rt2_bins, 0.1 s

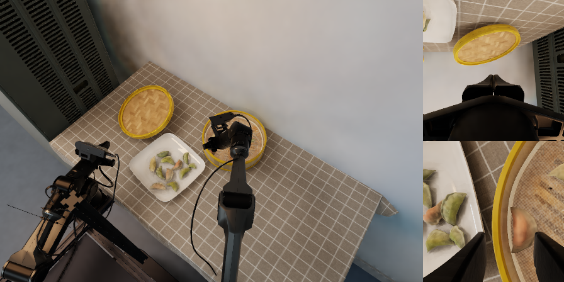R 422 51 104, 0 50 -87, 87 -43 -24, 32. L 163 352 160, 88 31 -35, -30 95 8, 0. Camera -40 -284 1061, 42 31 -85, 59 -81 0

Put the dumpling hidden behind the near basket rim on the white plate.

0 128 129 123 127 129 129 174 128 128 128 128 128 128 255
